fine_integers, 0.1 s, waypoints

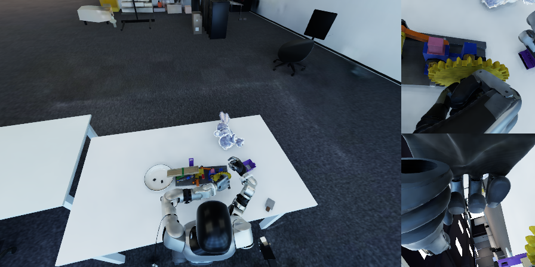R 363 -141 206, 8 86 50, -100 6 7, 17, tips 7 -81 133, 6 -111 131, 13 -77 86, 27 -80 86, 39 -82 70. L 320 -112 82, 68 -12 -72, 6 -97 22, 24, tips 8 74 134, 4 111 133, 10 78 86, 25 81 82, 38 84 71. Camera -129 50 1011, 66 -4 -75, -4 -100 2
36323,-14115,20643,-7368,8779,13948,1716,714,-8124,13314,648,-11101,13146,1295,-7662,8640,2747,-7952,8615,3944,-8232,7013,32019,-11164,8160,27523,1969,10701,2372,826,7439,13357,427,11102,13254,1028,7798,8554,2459,8067,8159,3825,8398,7086

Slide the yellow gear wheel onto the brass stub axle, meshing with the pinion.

36321,-14119,20645,-7406,8805,13980,1885,754,-8263,13251,665,-10964,13095,1293,-7664,8632,2751,-7951,8631,3944,-8232,7013,32558,-11095,8162,27538,2045,10724,0,820,7416,13367,426,11102,13254,1024,7800,8543,2459,8067,8158,3823,8401,7077
